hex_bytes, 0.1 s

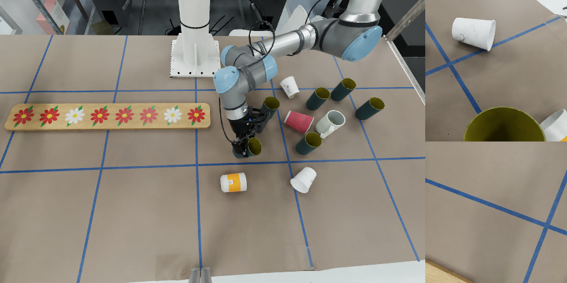R -776 636 297, 10 99 0, -91 9 -40, 88. L 176 698 288, 38 84 -39, -52 -15 -84, 69. Camera 810, 4 91 41, 100 -5 0

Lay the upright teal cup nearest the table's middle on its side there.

8008008008008008000007EA80D7E0822738786AD4
